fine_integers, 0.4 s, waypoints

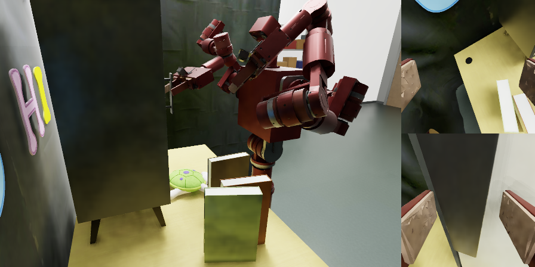R 493 117 536, 89 30 -35, 31 -95 -1, 49. L 386 385 587, 76 -1 -65, -33 -87 -37, 74. Camera 680 926 677, -32 -88 -34, -94 34 0
49328,11669,53605,-24048,-3792,-16740,4882,38626,38510,58742,-25925,6921,-11922,7400

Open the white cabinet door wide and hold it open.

49769,12286,53316,-24100,-3827,-16560,0,38629,38509,58735,-25923,6921,-11916,7400
